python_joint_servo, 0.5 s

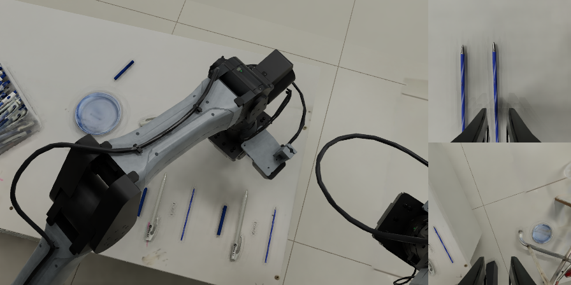R joints -30 84 88 -79 -2 -8, 260 -338 228, 25 -10 -96, -39 -92 0, 20. L joints -34 143 126 -71 5 87, 397 -97 27, -2 -10 -99, -86 52 -3, 17. Camera 134 -104 812, 31 7 -95, 22 -97 0
right.servo_j([-0.532, 1.473, 1.541, -1.371, -0.038, -0.132])
right.gripper.move(0.020)
left.servo_j([-0.589, 2.489, 2.192, -1.239, 0.094, 1.521])
left.gripper.move(0.017)

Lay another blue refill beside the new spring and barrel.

left.servo_j([-0.589, 2.502, 2.158, -1.188, 0.091, 1.520])
